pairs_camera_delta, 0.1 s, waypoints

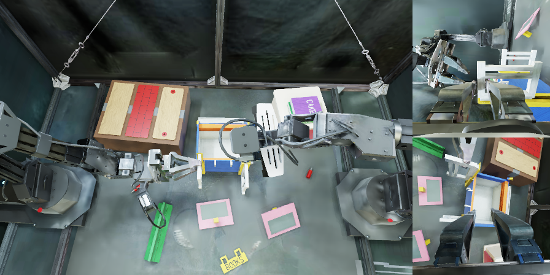R 81 20 609, -55 16 82, -13 -99 11, 22. L -24 70 641, 100 1 -2, 2 43 90, 12. Camera 792, -1 -42 -91

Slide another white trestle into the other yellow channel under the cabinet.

R: position x=+0 y=+0 z=+0 rotation rx=+0.3 ry=-0.2 rz=-0.2 grip=+1 | L: position x=-1 y=+4 z=+7 rotation rx=+0.6 ry=-0.1 rz=+0.2 grip=-12
